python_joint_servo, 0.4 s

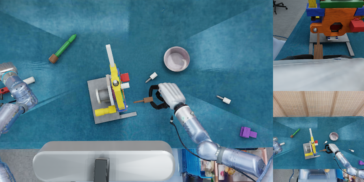R joints 34 -82 26 -107 -40 37 -26, 372 -86 127, -17 82 -55, 98 20 -1, 17, tips -14 95 111, -33 107 139, -35 76 91, -47 74 74, -61 70 60. L joints -54 -86 -27 -49 -41 49 -254, 451 480 52, -22 -9 -97, 81 54 -23, 35, tips 10 93 121, 30 119 147, 31 83 91, 43 84 73, 56 79 58. Camera 235 -33 1152, 16 0 -99, 1 -100 0
right.servo_j([0.589, -1.427, 0.457, -1.863, -0.693, 0.651, -0.457])
right.gripper.move(0.017)
right.move_thumb(-0.014, 0.095, 0.111)
right.move_index(-0.033, 0.107, 0.139)
right.move_middle(-0.035, 0.076, 0.091)
right.move_ring(-0.047, 0.074, 0.074)
right.move_little(-0.061, 0.070, 0.060)
left.servo_j([-0.935, -1.508, -0.474, -0.852, -0.724, 0.856, -4.431])
left.gripper.move(0.035)
left.move_thumb(0.010, 0.093, 0.121)
left.move_index(0.030, 0.119, 0.147)
left.move_middle(0.031, 0.083, 0.091)
left.move_ring(0.043, 0.084, 0.073)
left.move_little(0.056, 0.079, 0.058)

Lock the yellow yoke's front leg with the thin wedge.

right.servo_j([0.661, -1.396, 0.426, -2.028, -0.559, 0.803, -0.542])
right.gripper.move(0.000)
left.gripper.move(0.042)
left.move_thumb(0.009, 0.093, 0.120)
left.move_index(0.030, 0.118, 0.147)
